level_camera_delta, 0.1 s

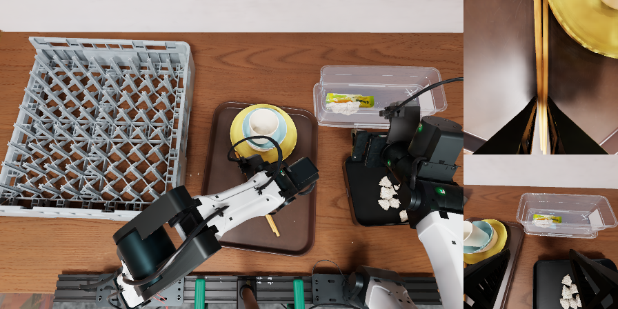R 314 609 266, -2 66 75, 100 0 2, 90. L 67 772 163, -8 98 18, 92 0 39, 13. Camera 791, 0 94 34, 100 1 0

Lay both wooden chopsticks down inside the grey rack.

R500500500500500500501 L497501501499500502487
